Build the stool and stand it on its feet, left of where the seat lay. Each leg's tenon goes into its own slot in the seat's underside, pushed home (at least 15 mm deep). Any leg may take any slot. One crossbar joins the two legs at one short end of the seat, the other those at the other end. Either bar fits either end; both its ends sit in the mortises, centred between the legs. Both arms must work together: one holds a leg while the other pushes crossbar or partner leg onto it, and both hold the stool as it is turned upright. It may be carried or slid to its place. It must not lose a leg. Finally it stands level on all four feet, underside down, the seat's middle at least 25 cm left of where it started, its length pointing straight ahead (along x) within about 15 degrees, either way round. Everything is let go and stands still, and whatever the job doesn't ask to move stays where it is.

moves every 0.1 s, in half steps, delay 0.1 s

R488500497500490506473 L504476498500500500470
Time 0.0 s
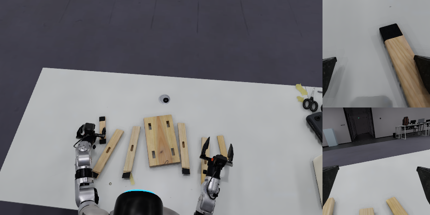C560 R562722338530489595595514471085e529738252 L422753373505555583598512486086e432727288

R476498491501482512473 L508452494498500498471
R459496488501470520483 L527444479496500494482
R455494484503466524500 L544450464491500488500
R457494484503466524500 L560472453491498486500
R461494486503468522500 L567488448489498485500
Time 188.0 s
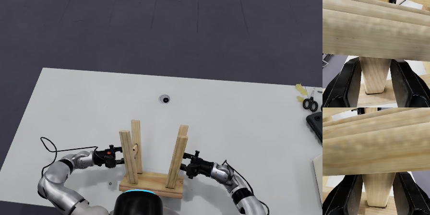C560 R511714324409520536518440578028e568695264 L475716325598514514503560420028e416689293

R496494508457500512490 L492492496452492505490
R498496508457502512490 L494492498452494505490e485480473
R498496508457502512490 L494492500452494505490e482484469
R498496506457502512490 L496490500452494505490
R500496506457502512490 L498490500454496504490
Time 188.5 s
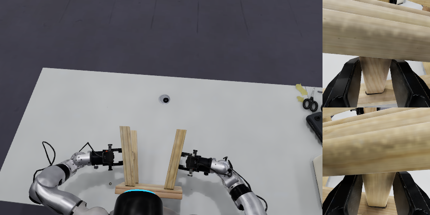C560 R510716325407525526519473594028e568694267 L473716324596525510503528404028e414683289

R498498504456502510490 L498492498454496504490
R498500502456502510490 L498496498454496504490
R498498506456502508490 L498494502454496504490
R500498508454502506490 L498496506454496502490e500498498
R500498508454502504490 L500496506454498500490e502500504
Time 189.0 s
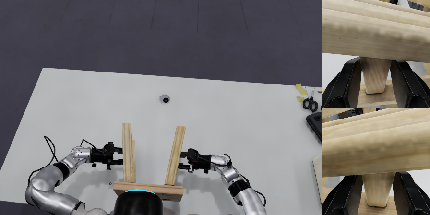C560 R510719325405527517520508598028e568694270 L473716324594533502505493400028e414679287

R502496506456502504490 L502494508454498500490
R502494504456504504490 L500490506456500500490
R502494502456502504490 L500492502454498500490
R500496500456502504490 L500494500454498500490
R500498500456502504490 L500496500454498500490
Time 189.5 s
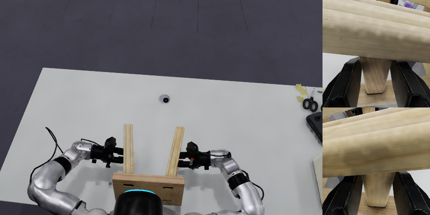C560 R510721324405529507519542589028e566694274 L473717325594534490506459409028e416678289

R500500498456502502490 L500498500454498500490e507510514
R500500500456502502490 L500498500454498500490e507514516
R502498498456502502490 L500494500456500500490
R502496496456502504490 L500492498456500500490
R502498492456502504490 L500496492456500500490
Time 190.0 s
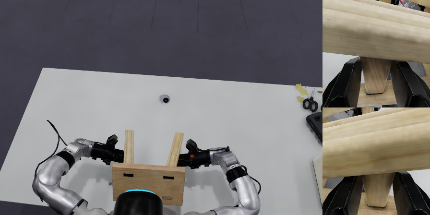C560 R510724322404528498519570568028e564694279 L473720324593531479508430429028e418680293

R499502488454502504490 L499500490454498500490
R499508486454500502490 L499506486454498500490e503526510
R499514482456500502490 L497512484454498500490e498534508
R499516478456500504490 L497512480458500500490
R499516478458502504490 L499512480458502500490
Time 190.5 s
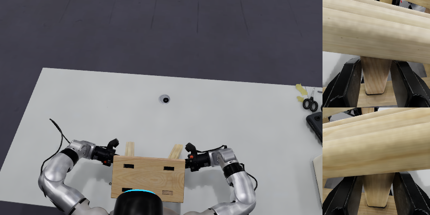C560 R509728316404524488518590539028e562696283 L472725320593524470510409459028e419684296

R499522476456500502490 L497518476456500500490
R499524474454500502490 L499522474454500500490
R499514484470500502490 L499510484470498500490e498530500
R499514488476502501490 L499510488476498499490e496534498
R500514492482502503490 L498508494482500499490
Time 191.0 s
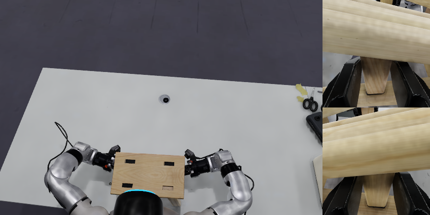C560 R509734309403518482517598510028e561699284 L472731314592516464512401488028e421689298

R500514494484502503490 L498508496484500499490
R500512496490500503490 L500508498490500497490
R500512498 L500508500494500496490
R500510500498500500490 L500506502
R500512502 L500506502e496526494
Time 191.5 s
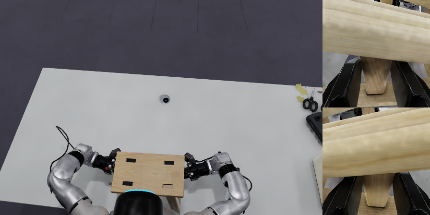C560 R509737307403515481515599500028e560701285 L472735313592513463513401498028e421694298

R500512504 L498508502e493528490
R500510504 L500502504
R500506506 L500498508
R500506504 L500500506
R500506504 L500500504
